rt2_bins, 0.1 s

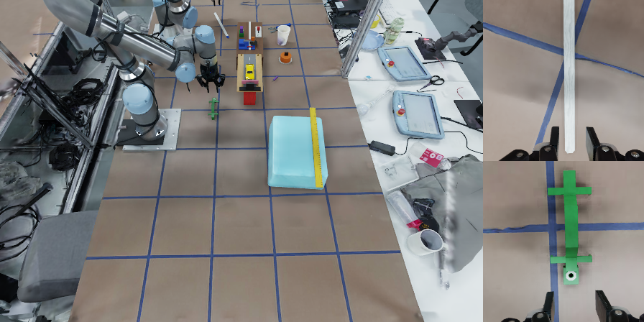R 289 -176 75, 0 0 -100, -100 -1 0, 43. L 283 561 105, 0 0 -100, -95 -32 0, 29. Camera 434 -1117 997, 0 49 -87, 100 -1 -1

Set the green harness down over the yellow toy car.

0 128 128 128 128 128 128 131 128 128 128 128 128 128 169
